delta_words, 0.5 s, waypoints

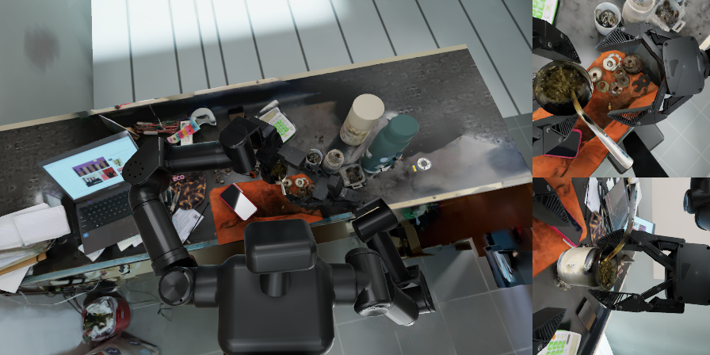R 65 1036 346, -88 26 40, 42 0 91, 103. L 35 1004 357, 21 97 -15, -58 0 -81, 69. Camera 1186, -1 95 32, 100 1 0

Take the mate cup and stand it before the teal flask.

R left 41 up 1 away 18 tipaway 0 close 6 L right 0 close 41
